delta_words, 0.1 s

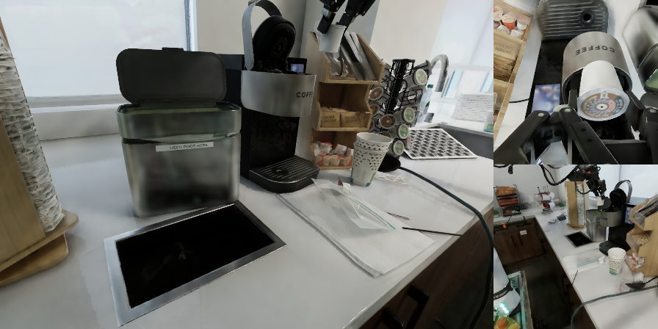R 165 -59 538, -26 90 35, -82 -1 -57, 50. Camera 319, 2 41 91, 100 -5 0

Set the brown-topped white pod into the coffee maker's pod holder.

R left 34 down 12 away 35 tipright 1 close 39
